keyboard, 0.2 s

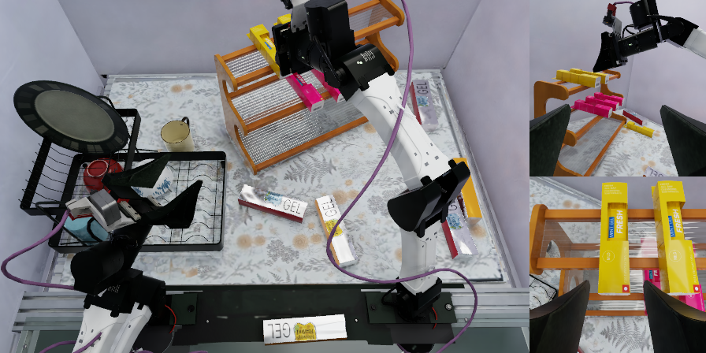R 41 581 650, -43 40 81, 89 0 46, 55. L -166 579 351, 50 -58 64, 72 -13 -68, 91. Camera 941, -2 86 50, 100 2 0

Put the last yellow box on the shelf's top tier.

R> d24 f3 s5 k1 e1
